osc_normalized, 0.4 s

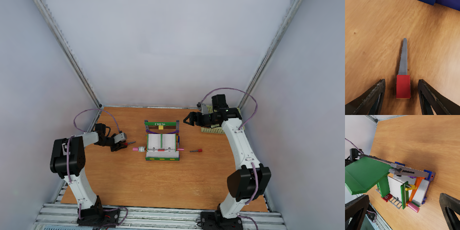R 404 -149 281, 31 68 -67, 30 -73 -61, 92. L 402 276 15, 28 -60 -75, -91 -42 0, 44. Camera -51 -64 895, 63 2 -77, 3 -100 0

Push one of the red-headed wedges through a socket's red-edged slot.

[0.000, 0.000, 0.000, 0.000, 0.000, 0.000, -1.00, -0.003, -0.014, -0.007, 0.000, 0.000, 0.000, 0.04]
